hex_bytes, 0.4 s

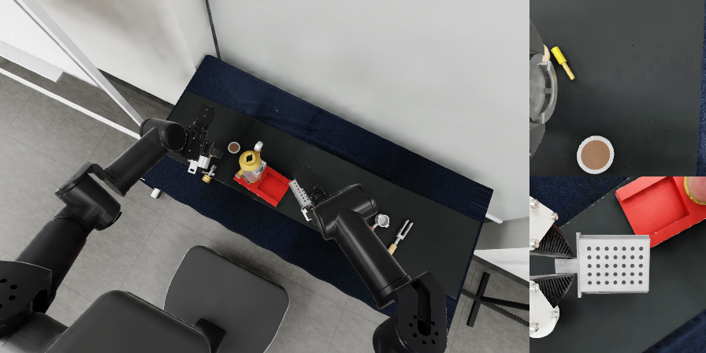R 171 1079 166, 6 98 20, 88 -15 46, 21. L -221 1107 381, 0 97 23, 95 7 -30, 68. Camera 1174, -1 97 25, 100 1 0

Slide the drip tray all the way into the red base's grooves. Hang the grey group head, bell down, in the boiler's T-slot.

76979F95888E8824ADFFF800800800800800800ACD
